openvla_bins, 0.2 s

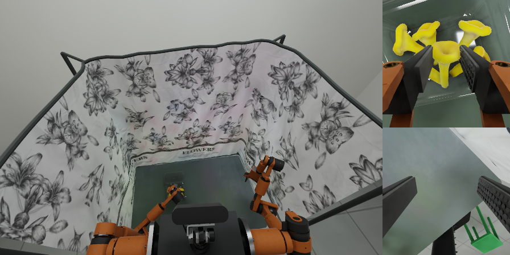R 422 403 1145, 1 69 73, 74 49 -47, 73. L -124 520 1303, -1 43 90, 99 14 -6, 32. Camera 1347, -2 -67 -74

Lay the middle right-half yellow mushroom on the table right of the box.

128 128 128 128 128 128 255 128 113 111 128 128 128 97
